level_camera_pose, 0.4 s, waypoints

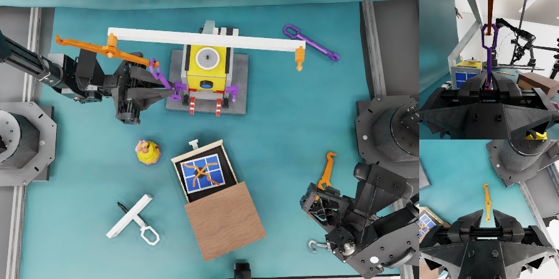R 267 660 13, 22 86 46, 90 0 -44, 26. L -86 632 236, 97 -22 -5, -7 -8 -99, 8. Camera 778, 0 98 20, 100 0 0
R567665253522586546590500456026 L479658309597478495493492401008

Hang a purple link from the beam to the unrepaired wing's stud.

L479658311597478492492500400000
